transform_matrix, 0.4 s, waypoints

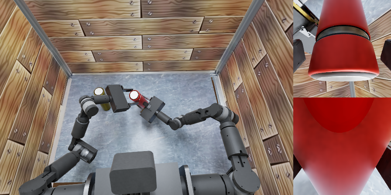R 544 -22 111, 73 62 -28, 68 -66 33, 65. L 515 19 226, 34 -76 -56, 94 32 13, 86. Camera 7 -35 1117, 49 -3 -87, -7 -100 -1
right matrix: -0.019 0.680 0.733 0.544 0.433 -0.655 0.619 -0.022 0.901 0.329 -0.282 0.111; gripper: 0.065
left matrix: -0.084 0.938 0.337 0.515 0.568 0.322 -0.757 0.019 -0.819 0.128 -0.559 0.226; gripper: 0.086

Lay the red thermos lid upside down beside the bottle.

right matrix: 0.049 0.700 0.712 0.544 0.354 -0.679 0.643 -0.023 0.934 0.220 -0.281 0.111; gripper: 0.052
left matrix: -0.091 0.898 0.431 0.518 0.305 0.438 -0.846 0.016 -0.948 0.054 -0.314 0.226
